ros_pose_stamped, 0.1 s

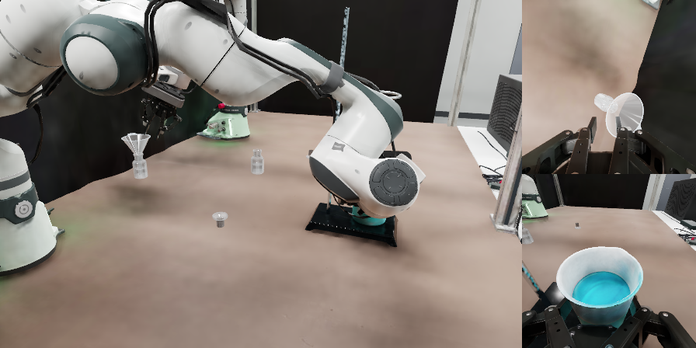R 674 -114 63, -13 85 -51, 99 16 2, 88. L -20 -38 154, -44 -19 -88, -81 -34 48, 34. Camera 712 -914 430, -35 87 -36, 93 37 0
right_pose: {position: {x: 0.6739, y: -0.1141, z: 0.0625}, orientation: {x: -0.561, y: -0.663, z: -0.327, w: 0.371}}
right_gripper: {position: 0.0884}
left_pose: {position: {x: -0.0203, y: -0.0383, z: 0.1537}, orientation: {x: 0.808, y: -0.535, z: -0.132, w: 0.207}}
left_gripper: {position: 0.0335}

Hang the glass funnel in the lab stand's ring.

right_pose: {position: {x: 0.6685, y: -0.1175, z: 0.0709}, orientation: {x: -0.559, y: -0.663, z: -0.325, w: 0.376}}
left_pose: {position: {x: -0.0327, y: -0.0455, z: 0.1295}, orientation: {x: 0.810, y: -0.531, z: -0.130, w: 0.214}}
left_gripper: {position: 0.0341}
